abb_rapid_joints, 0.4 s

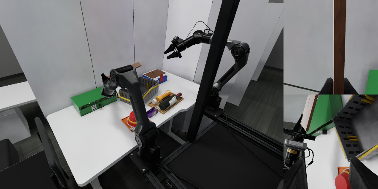R joints 6 69 -67 46 54 13, 313 -162 360, 57 63 -53, -11 -58 -81, 41. L joints -2 115 -63 39 -48 44, 533 192 200, 87 -48 -14, -29 -25 -92, 6. Camera -306 599 662, 64 -55 -54, -65 -76 0
T_ROB_R: MoveAbsJ [5.8,69.2,-66.5,45.9,53.9,12.9], vmax, fine, tool0;
T_ROB_R: g_MoveTo 40.6;
T_ROB_L: MoveAbsJ [-1.8,115.1,-63.1,39.0,-47.6,44.0], vmax, fine, tool0;
T_ROB_L: g_MoveTo 5.9;

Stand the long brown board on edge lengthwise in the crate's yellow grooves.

T_ROB_R: MoveAbsJ [5.1,80.3,-73.4,53.1,53.2,15.1], vmax, fine, tool0;
T_ROB_R: g_MoveTo 40.4;
T_ROB_L: MoveAbsJ [-7.8,117.0,-66.3,40.0,-50.1,38.6], vmax, fine, tool0;
T_ROB_L: g_MoveTo 0.0;
